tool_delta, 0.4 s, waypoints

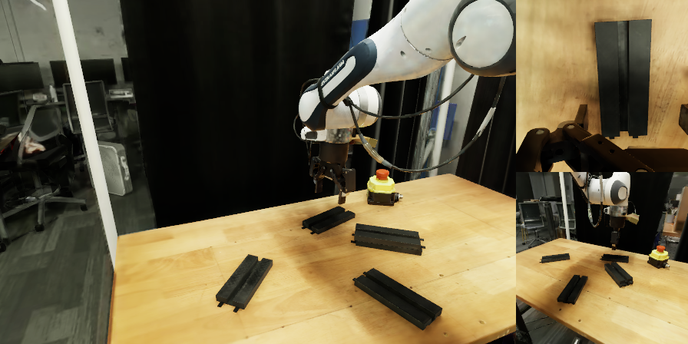R 189 403 840, -3 100 -1, 54 1 -84, 83. Camera 480, -1 35 93, 100 3 0

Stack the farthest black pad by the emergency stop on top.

R505497569499503493501
